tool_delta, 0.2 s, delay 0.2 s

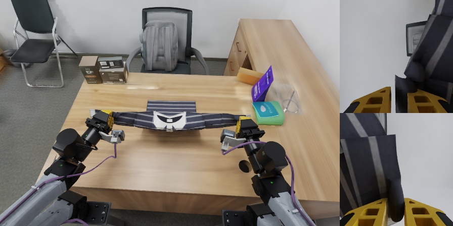R 265 558 364, -14 1 99, 0 -100 1, 11. L -226 556 391, 42 1 91, -2 100 0, 11. Camera 818, 0 81 58, 100 0 0

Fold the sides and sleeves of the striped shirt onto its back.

R508432441525497505489 L518564446475497489489
